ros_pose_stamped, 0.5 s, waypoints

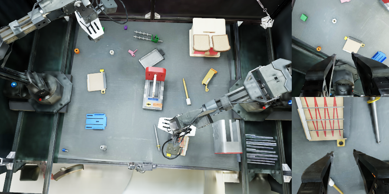R -147 -115 39, 1 1 -100, 20 98 1, 38. L 174 226 254, 4 -6 -100, -82 -57 0, 31. Camera -277 1 1035, 26 2 -97, 4 -100 -1
right_pose: {position: {x: -0.1473, y: -0.1154, z: 0.0390}, orientation: {x: 0.100, y: 0.995, z: 0.005, w: 0.004}}
right_gripper: {position: 0.0377}
left_pose: {position: {x: 0.1742, y: 0.2258, z: 0.2544}, orientation: {x: 0.886, y: -0.462, z: 0.033, w: 0.018}}
left_gripper: {position: 0.0310}

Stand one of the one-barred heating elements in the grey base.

right_pose: {position: {x: -0.1532, y: -0.1177, z: 0.0286}, orientation: {x: 0.100, y: 0.995, z: -0.001, w: 0.000}}
left_pose: {position: {x: 0.1741, y: 0.2258, z: 0.2543}, orientation: {x: 0.886, y: -0.462, z: 0.033, w: 0.018}}
left_gripper: {position: 0.0320}
